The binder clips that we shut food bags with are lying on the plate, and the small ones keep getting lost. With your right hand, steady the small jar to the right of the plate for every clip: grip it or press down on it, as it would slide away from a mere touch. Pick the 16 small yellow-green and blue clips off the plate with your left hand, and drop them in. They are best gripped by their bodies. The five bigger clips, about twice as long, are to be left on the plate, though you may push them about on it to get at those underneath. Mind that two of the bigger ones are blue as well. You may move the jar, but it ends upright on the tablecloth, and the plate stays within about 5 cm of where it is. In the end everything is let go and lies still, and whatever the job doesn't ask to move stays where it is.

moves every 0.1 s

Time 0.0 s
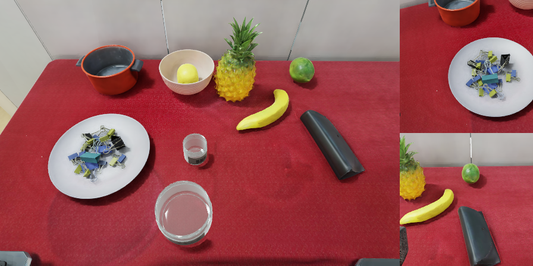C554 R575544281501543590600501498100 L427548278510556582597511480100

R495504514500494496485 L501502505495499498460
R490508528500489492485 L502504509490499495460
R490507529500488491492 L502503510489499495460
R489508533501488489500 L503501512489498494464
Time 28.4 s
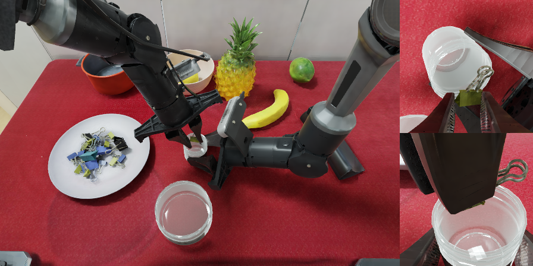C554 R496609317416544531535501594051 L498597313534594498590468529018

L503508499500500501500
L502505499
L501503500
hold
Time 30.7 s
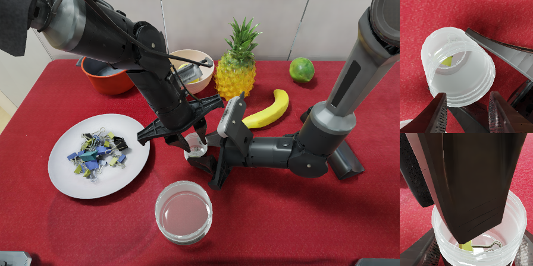C554 R496609317416544531535501594051 L498599313533594498591469528029

L474490508505511503500
L465489509507518505500
L461491507508521507500
L460495505508523508500
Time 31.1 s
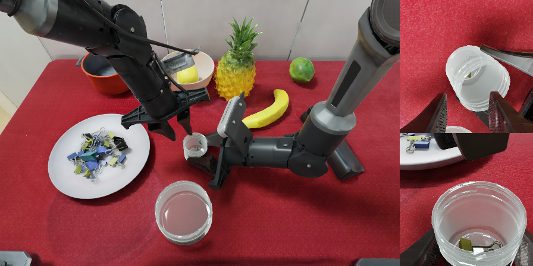C554 R496609317416544531535501594051 L489596318530595501595470510029

L461497504508523508500
L461498504508523508500
L461499504507524508500
L461500505507524508500
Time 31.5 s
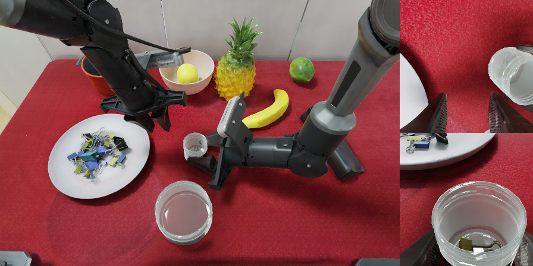C554 R496609317416544531535501594051 L478595321524597504596477483029

L461500505506524508500
L461501504506524508500
L462501504506524509500
L462503504505524509500
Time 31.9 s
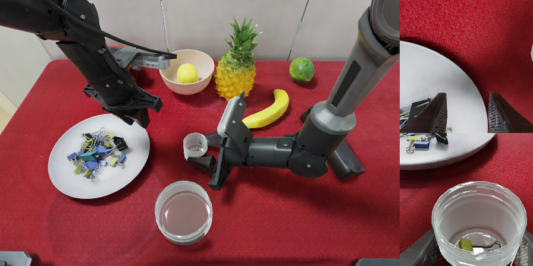C554 R496609317416544531535501594051 L467595324518598507590486458029

L462504504505524509500
L464505503504522509500
L469505502503519508500
L474504501503516507500
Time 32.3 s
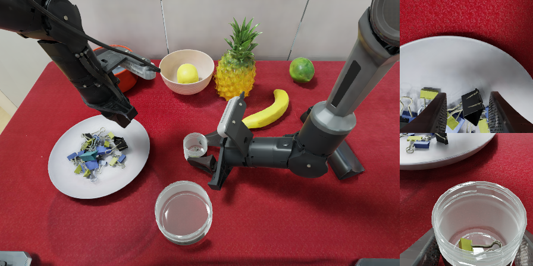C554 R496609317416544531535501594051 L457596327512599508578496438029

L482503500502511504500
L485503500501509503500
L487503500501508503500
L487504500501508503500
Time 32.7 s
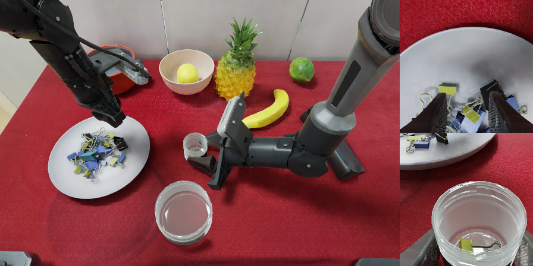C554 R496609317416544531535501594051 L453596328510599508572499430029

L488505499501507503500
L488505499501507503500
L488505499501507504500
L488506499501506504500
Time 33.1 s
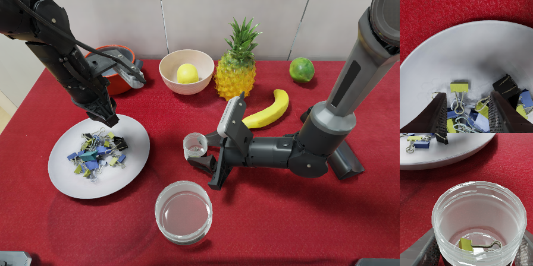C554 R496609317416544531535501594051 L450597329508599510567502425029

L490505498500504503500
L493504497499503502500
L495504496
L496504495
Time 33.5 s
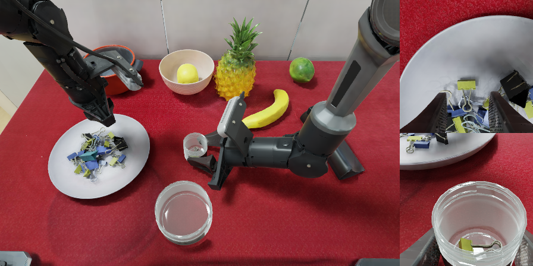C554 R496609317416544531535501594051 L449597329507599511564504423029

L496504495
L496504495
L497503496
L498503497
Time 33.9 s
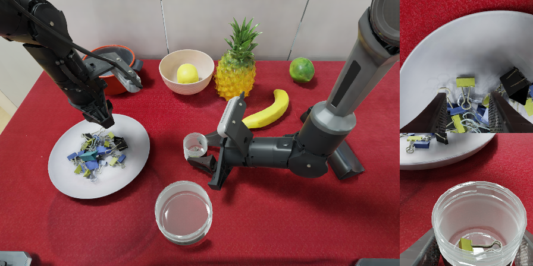C554 R496609317416544531535501594051 L448598328507599510564503423029

L499502498
L499501499
hold
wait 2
L498506501
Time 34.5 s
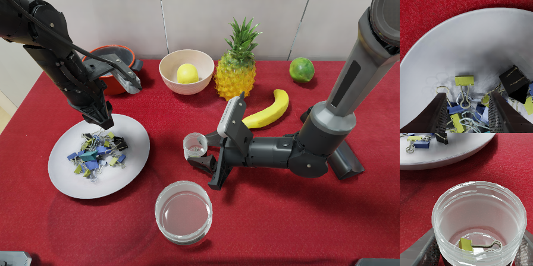C554 R496609317416544531535501594051 L448598328506599509564503423029

L497513502
L498518503
L500520504501499499500
L502520504
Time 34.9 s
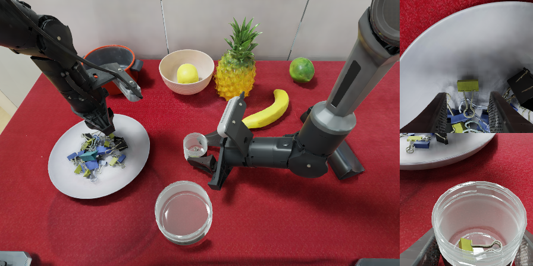C554 R496609317416544531535501594051 L447604328506599509563503423029

L503518504
L503512503
L503510503
L503509502
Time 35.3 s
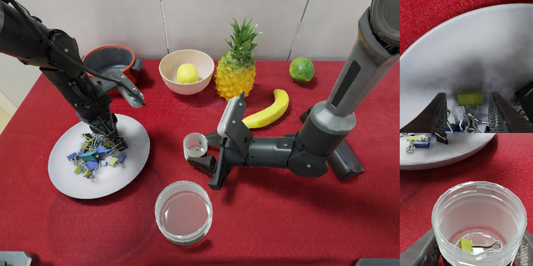C554 R496609317416544531535501594051 L447609329506599509564503423029

L503510502
L503509502
L503506502
L503503501
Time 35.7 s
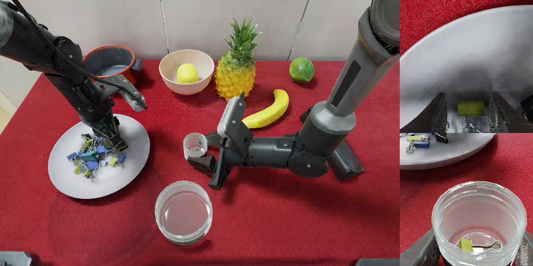C554 R496609317416544531535501594051 L447612329506599509564503423029

L500501499
L498502497
L497502496
L497502496
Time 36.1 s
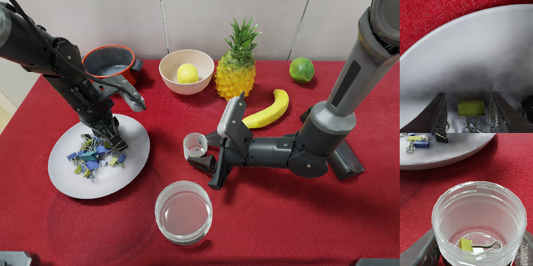C554 R496609317416544531535501594051 L447612329507599510563504423029

L497502496
L498501496
L498501497
L499501497
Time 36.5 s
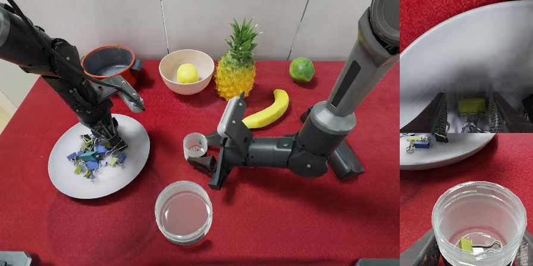C554 R496609317416544531535501594051 L447612329507599510563504423029

L499501497
L499501497
L499501497
L500501498
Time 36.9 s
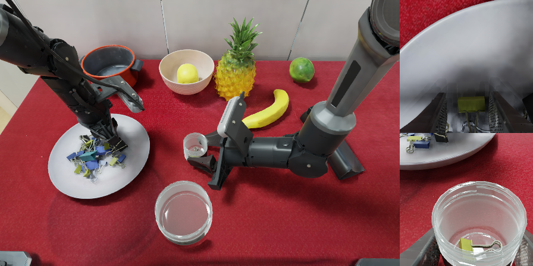C554 R496609317416544531535501594051 L446612329507599510564503423029

hold
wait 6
L500500499500500500495
L500500500500500500495
L500500500500500500490
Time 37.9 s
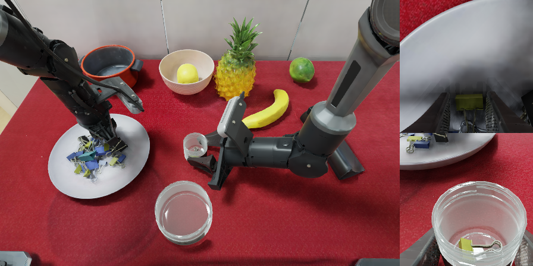C554 R496609317416544531535501594051 L446612328507599510564503424023

L501499502500500500490
L501499502500501500490
L501499502501501500491
L501499503501500500495
